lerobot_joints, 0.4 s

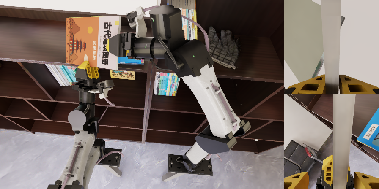R joints 44 94 128 -55 -27 36, 243 124 581, 27 91 -31, 61 -41 -68, 45. L joints 5 35 16 61 5 62, 232 225 498, 74 -3 67, 60 -42 -68, 10. Camera -138 11 950, 51 3 -86, 9 -100 2
{"right_j1.pos": 44.2, "right_j2.pos": 93.6, "right_j3.pos": 127.8, "right_j4.pos": -54.8, "right_j5.pos": -27.0, "right_j6.pos": 35.7, "right_grip.pos": 48, "left_j1.pos": 4.5, "left_j2.pos": 34.9, "left_j3.pos": 15.7, "left_j4.pos": 61.4, "left_j5.pos": 5.3, "left_j6.pos": 61.9, "left_grip.pos": 10}

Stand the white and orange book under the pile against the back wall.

{"right_j1.pos": 45.8, "right_j2.pos": 97.5, "right_j3.pos": 129.6, "right_j4.pos": -52.8, "right_j5.pos": -24.0, "right_j6.pos": 36.9, "right_grip.pos": 38, "left_j1.pos": 4.6, "left_j2.pos": 34.9, "left_j3.pos": 15.7, "left_j4.pos": 61.4, "left_j5.pos": 5.3, "left_j6.pos": 61.9, "left_grip.pos": 0}
